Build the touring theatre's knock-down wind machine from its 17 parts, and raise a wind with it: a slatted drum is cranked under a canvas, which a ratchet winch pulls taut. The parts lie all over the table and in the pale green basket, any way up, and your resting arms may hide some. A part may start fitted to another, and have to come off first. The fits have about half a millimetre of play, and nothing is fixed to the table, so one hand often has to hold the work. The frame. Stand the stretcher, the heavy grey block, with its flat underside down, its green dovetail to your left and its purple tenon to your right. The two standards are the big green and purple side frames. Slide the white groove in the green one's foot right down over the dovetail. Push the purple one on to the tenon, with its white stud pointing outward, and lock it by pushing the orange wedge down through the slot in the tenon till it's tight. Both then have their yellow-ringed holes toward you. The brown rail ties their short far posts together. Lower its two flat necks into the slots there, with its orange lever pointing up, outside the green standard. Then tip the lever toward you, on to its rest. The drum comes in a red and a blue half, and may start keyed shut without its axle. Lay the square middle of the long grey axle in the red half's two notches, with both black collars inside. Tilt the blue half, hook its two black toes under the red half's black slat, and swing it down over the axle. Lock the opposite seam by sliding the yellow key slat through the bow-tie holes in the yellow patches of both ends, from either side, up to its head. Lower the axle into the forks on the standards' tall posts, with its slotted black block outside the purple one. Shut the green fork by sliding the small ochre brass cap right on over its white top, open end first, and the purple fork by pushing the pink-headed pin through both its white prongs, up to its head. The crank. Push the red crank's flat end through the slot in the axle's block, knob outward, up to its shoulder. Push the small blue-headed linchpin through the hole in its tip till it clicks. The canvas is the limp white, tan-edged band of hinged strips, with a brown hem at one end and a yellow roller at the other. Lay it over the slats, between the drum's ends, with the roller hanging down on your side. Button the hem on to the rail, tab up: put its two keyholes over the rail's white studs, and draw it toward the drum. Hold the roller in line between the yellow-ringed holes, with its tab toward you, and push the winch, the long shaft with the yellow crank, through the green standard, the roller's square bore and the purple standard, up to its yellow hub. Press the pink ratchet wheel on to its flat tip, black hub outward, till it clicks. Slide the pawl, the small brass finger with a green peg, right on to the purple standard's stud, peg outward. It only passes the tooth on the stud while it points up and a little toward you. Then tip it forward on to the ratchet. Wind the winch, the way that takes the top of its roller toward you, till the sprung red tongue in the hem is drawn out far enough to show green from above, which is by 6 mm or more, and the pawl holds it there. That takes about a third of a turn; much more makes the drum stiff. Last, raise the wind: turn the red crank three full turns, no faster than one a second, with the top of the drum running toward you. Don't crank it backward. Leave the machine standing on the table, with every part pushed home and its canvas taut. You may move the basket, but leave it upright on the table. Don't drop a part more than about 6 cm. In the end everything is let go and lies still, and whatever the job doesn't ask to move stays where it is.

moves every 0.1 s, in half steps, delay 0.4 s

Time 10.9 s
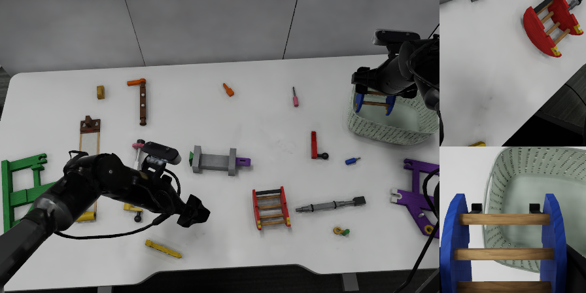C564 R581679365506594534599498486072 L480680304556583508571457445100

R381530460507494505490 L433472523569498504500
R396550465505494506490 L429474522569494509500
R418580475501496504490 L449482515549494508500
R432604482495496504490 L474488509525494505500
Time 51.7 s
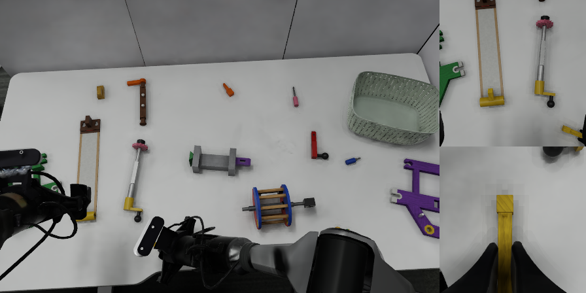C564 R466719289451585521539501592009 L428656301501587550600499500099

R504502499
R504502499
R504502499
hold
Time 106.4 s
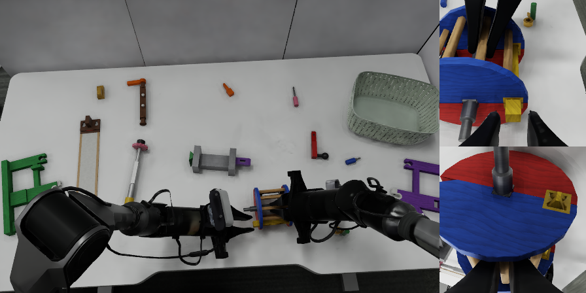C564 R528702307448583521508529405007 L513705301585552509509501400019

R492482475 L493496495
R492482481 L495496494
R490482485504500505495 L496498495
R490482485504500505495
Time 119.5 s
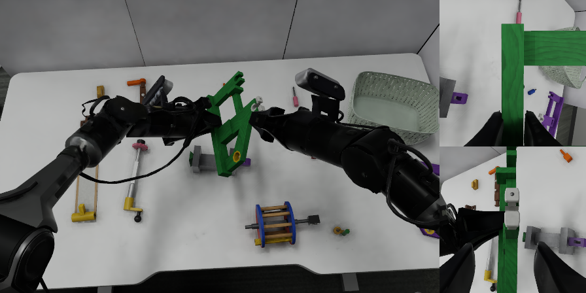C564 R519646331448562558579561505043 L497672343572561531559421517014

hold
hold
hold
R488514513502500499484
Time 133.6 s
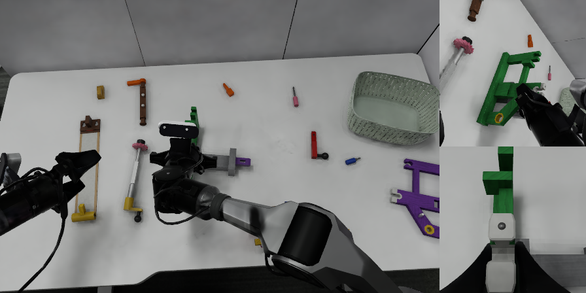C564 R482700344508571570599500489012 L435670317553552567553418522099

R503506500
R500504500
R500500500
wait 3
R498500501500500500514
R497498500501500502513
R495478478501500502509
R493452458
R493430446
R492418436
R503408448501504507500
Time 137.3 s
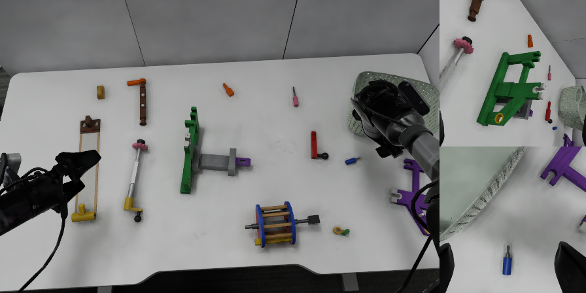C564 R593691343540591514533500405073 L435670317553552567553418522099

R581546386503566521500
R548528424505546515500
R517508467507524508500
R499494498507510502500
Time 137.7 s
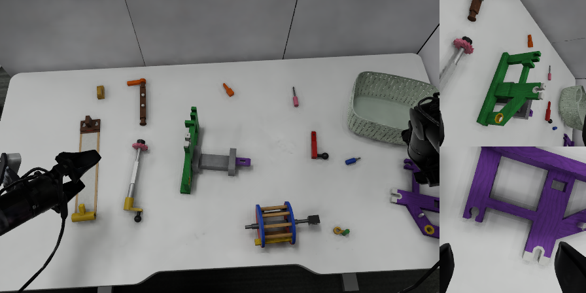C564 R615698323531595496495497400073 L435670317553552567553418522099

R494490505507506502500
R493490504506506500500
R493492504506504500500
R494494502
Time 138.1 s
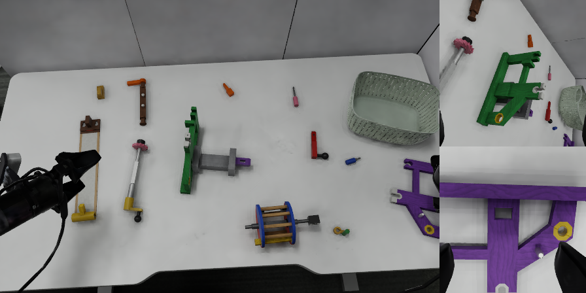C564 R622702313525596491478496403073 L435670317553552567553418522099

R496496501
hold
hold
hold
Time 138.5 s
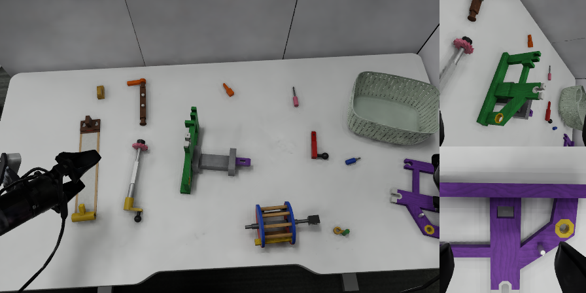C564 R621702314525597492476498403073 L435670317553552567553418522099

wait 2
R509528498500500500476
R515554495500500500476
R513552497500500500489
R519552497
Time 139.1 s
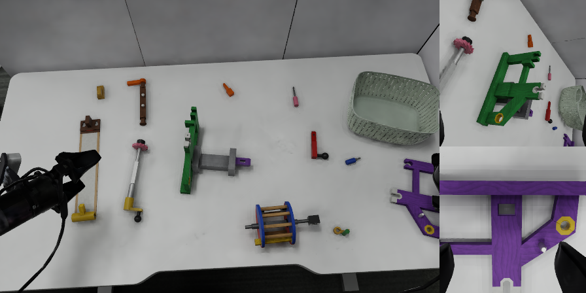C564 R621701314524597493476499403073 L435670317553552567553418522099

R520548496
R520548496
R517534496
R515530495
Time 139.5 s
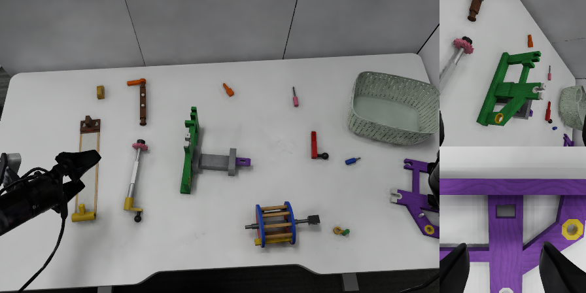C564 R621708314523597494475500403051 L435670317553552567553418522099

R515528495
R513528494
R513526494
R512522495
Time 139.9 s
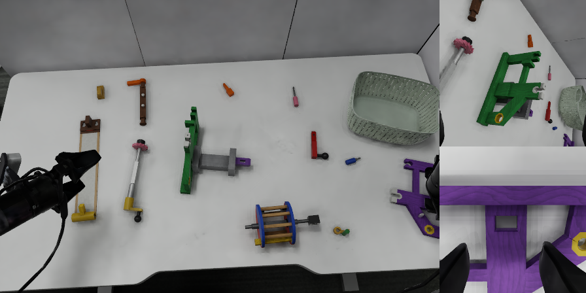C564 R623713314524597495475501403051 L435670317553552567553418522099

R510522494
R510522494
R512524492
R510518494
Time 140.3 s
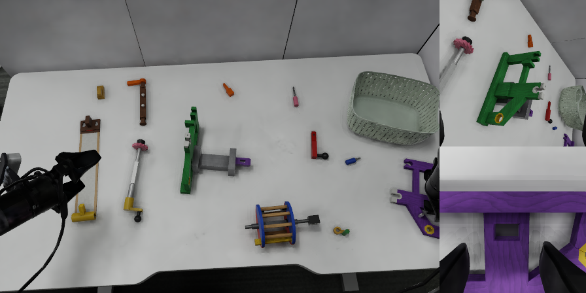C564 R624716314524597495475501403051 L435670317553552567553418522099

R509512495
R508508493
R506508495
R506508495
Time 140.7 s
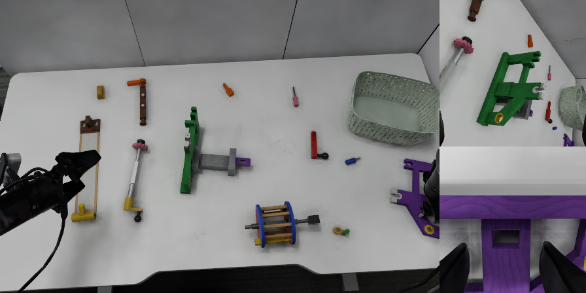C564 R625719314524597495475501403051 L435670317553552567553418522099

R506508495
R506506495497500500460
R505504496499500498460
R502502499499500498465
R502502499500500500467
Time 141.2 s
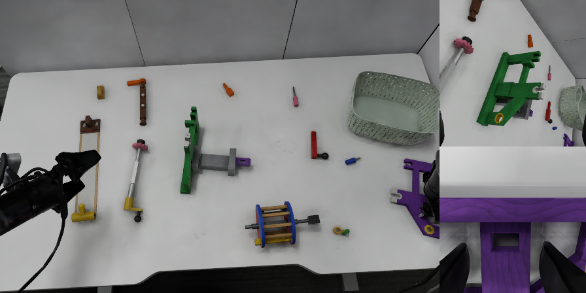C564 R625720313524597494475500403051 L435670317553552567553418522099

R502500499500500500467
R502502499500500500467
hold
hold
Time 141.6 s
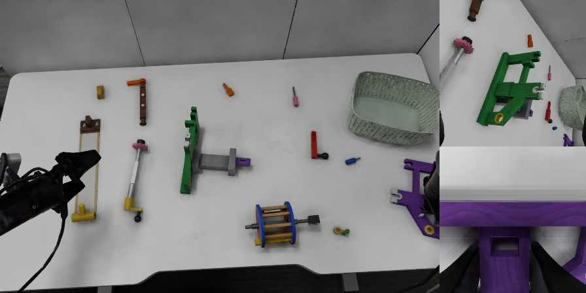C564 R625720313524597494475500403034 L435670317553552567553418522099

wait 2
R498470501 L482540492484496519460
R497440503502500499490 L463580484469492537460
R498396504506500495490 L436598484463486555460
R498362510512500492490 L420594487465484564478
R487352516518498493490 L410570503481484569491
R474356519520494496490 L407548517493486572500
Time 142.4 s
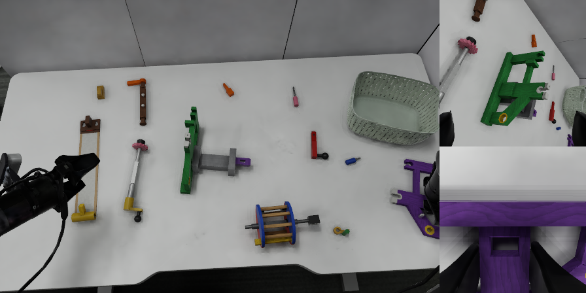C564 R625719312524597493475499403034 L434672316551557565556421525074

R441392548530484504490 L413514540512490572500
R416424577536476511490 L422488557523494570500
R392448601543470519490 L451464566532502559500
R379454617548468522490 L473448570539508548500
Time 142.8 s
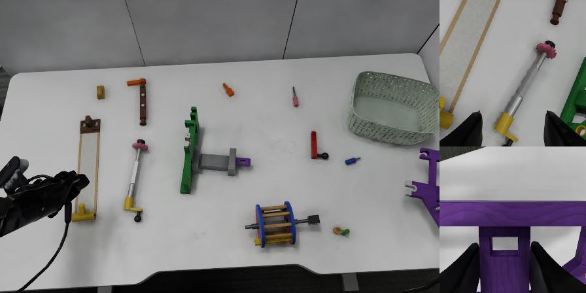C564 R626698313529596499475506403034 L421687315518581556579454541043

R370450619551468522490 L512424585552520542500
R365442616554468522490 L529412589555524540500
R404448582540478516490 L533426572548524528500
R402440576541480517490 L556422562548532516500
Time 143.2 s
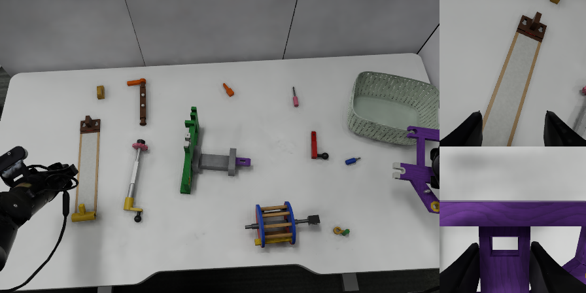C564 R614691322523596515485518403034 L412684322493576565590476538043

R388432578544478520490 L586414560553542510500
R363418583551474525490 L618410549554552504500
R352406582556474528490 L635410534551556501500
R351396572554476530490 L644418514546558495500
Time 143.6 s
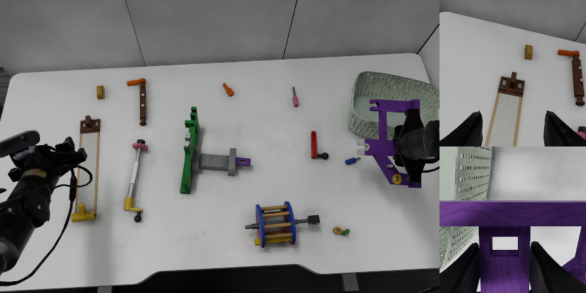C564 R595687337508592538496538408034 L416672336489553584597488520043

R352388564556480531490 L649424498540560492500
R353382550554482532490 L651432479535564488500
R354374541556484534490 L652440462529566485500
R358366528555486537490 L649446443525568483500
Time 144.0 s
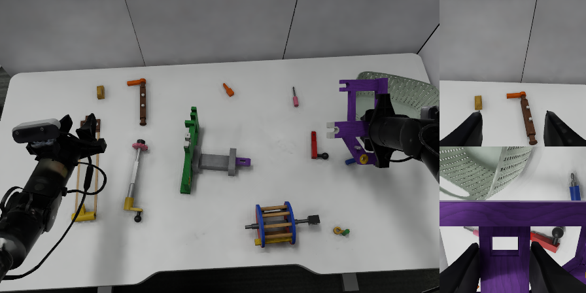C564 R576681347493583555501555416034 L432661343511531595599489493043

R362360518554488538490 L647452432520570483500
R368358503551492541490 L639462420514570483500
R373360493548496543490 L634468414511570482500
R377386479541500544490 L627492454507552486500
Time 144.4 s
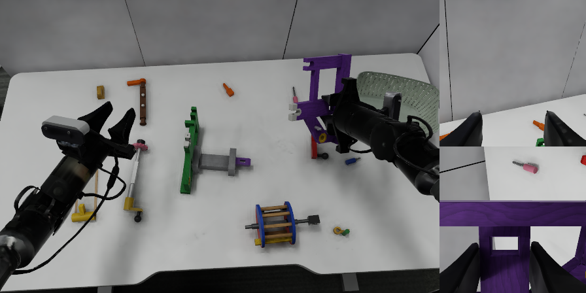C564 R553670354474566571498573431034 L455651341543512589590488458043

R380414468532506541490 L621514496505534490500
R394476454520512530490 L579512512505516493500
R406534443508518519490 L538496510506506495500
R445534460503516510490 L514484501506504495500
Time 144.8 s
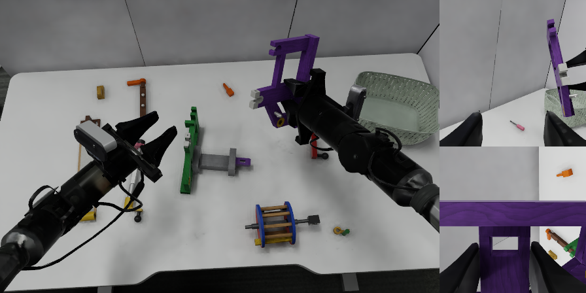C564 R530655354459543581486585448034 L477646330573502569568485428043

R479508481504510507490 L509480498506504495500
R500478500507506505490 L509482498506504495500
R503470503508504506490 L509484498503504495500
R500472500507504505490 L506486498505504496500
